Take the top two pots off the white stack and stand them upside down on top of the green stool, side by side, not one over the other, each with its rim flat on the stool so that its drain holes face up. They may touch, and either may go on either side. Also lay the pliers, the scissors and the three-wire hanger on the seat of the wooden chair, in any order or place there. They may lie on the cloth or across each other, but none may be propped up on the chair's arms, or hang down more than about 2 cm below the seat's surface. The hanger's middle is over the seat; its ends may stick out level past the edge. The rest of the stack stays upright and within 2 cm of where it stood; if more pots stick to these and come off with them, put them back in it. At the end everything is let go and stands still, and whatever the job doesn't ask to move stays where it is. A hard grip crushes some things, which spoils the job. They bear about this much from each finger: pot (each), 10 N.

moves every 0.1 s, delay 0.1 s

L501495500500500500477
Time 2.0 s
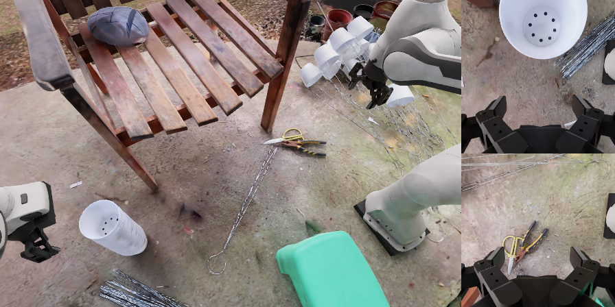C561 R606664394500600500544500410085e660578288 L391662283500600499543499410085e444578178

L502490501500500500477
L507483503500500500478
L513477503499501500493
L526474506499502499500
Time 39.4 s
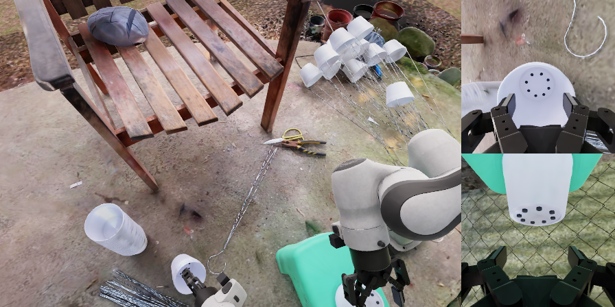C561 R583663241525552418596500529080e668573326 L469719261452573548551568448063e452603149

L500499501500500500516
hold
hold
hold
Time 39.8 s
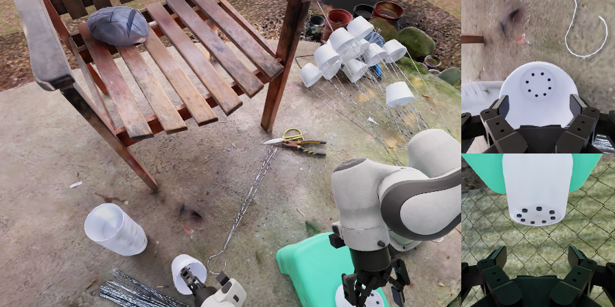C561 R583663241525552418596500529080e668573326 L469719262452573548551568448079e452603149

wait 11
L500499503499500500500
L500499505498500500500
L501497510495500499500
L501496515492499499500
L500496522489498497500
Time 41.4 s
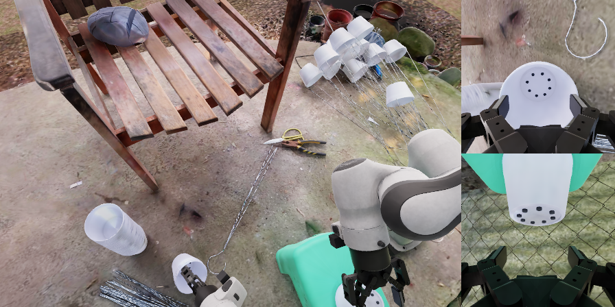C561 R583663241525552418596500529080e668573326 L469718263452575547551567445079e454602151

L501498527486498496500
L503501528484498495500
L505504526483497494500e538471554
L507506524483497493500e534469559
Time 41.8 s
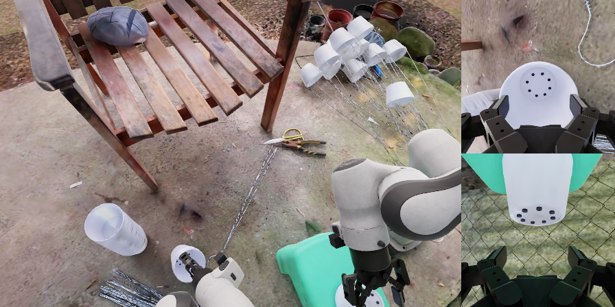C561 R583663241525552418596500529080e668573326 L468715272454580538553559439079e461599158

L508507524484497492500
L508507525485498491500
L508507525485498490500
L507506526486497489500
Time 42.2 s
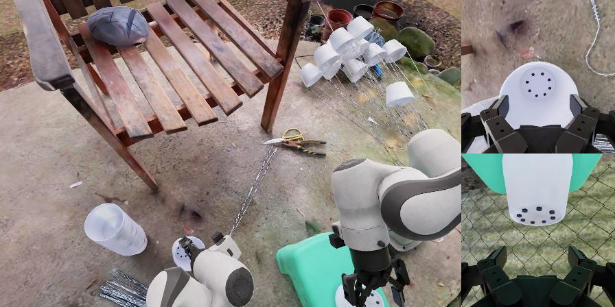C561 R583663241525552418596500529080e668573326 L468715280458587526557548433079e469593171

L506506526486497488500
L505505526487497486500
L503505526487498485500
L502505525488498483500
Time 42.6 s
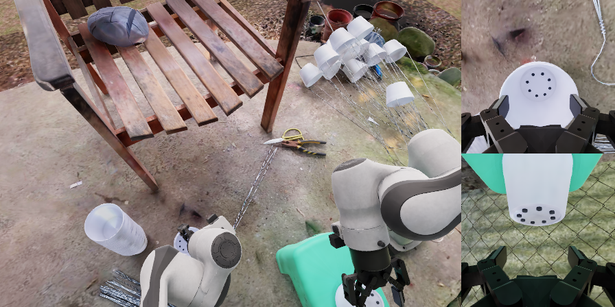C561 R583663241525552418596500529080e668573326 L467715288467593516563534430079e471587186

L500506524489498482500
L499506521490498481500
L498506518490499480500
L498504514491499480500
